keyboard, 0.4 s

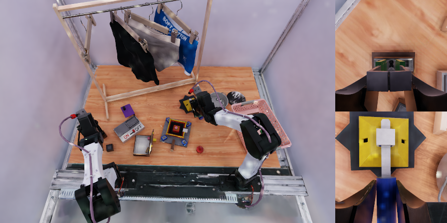R 162 908 555, -21 67 71, 92 -11 38, 26. L -389 869 391, -48 67 57, 77 0 64, 31. Camera 956, -1 86 51, 100 1 0

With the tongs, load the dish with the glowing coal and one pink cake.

R> x26 L> f1 z21
